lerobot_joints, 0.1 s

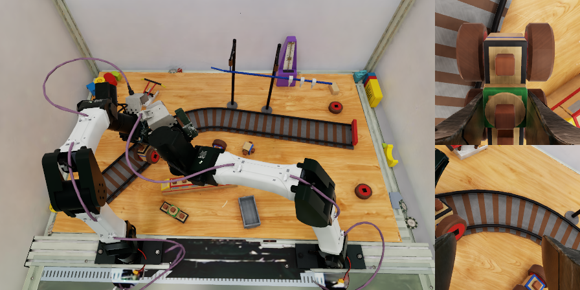R joints 70 116 101 -5 49 -2, 305 167 250, 91 34 -23, 39 -88 28, 71. L joints 7 95 72 -49 30 18, 341 277 112, 34 -46 -82, -33 -88 36, 31. Camera -178 10 953, 51 3 -86, 2 -100 -2
{"right_j1.pos": 70.3, "right_j2.pos": 115.7, "right_j3.pos": 100.9, "right_j4.pos": -5.3, "right_j5.pos": 48.5, "right_j6.pos": -2.0, "right_grip.pos": 82, "left_j1.pos": 7.4, "left_j2.pos": 95.4, "left_j3.pos": 72.5, "left_j4.pos": -48.6, "left_j5.pos": 29.8, "left_j6.pos": 18.1, "left_grip.pos": 36}

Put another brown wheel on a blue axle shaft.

{"right_j1.pos": 70.3, "right_j2.pos": 115.9, "right_j3.pos": 100.6, "right_j4.pos": -5.3, "right_j5.pos": 48.0, "right_j6.pos": -2.1, "right_grip.pos": 82, "left_j1.pos": 6.3, "left_j2.pos": 94.3, "left_j3.pos": 71.2, "left_j4.pos": -44.3, "left_j5.pos": 24.0, "left_j6.pos": 31.8, "left_grip.pos": 21}
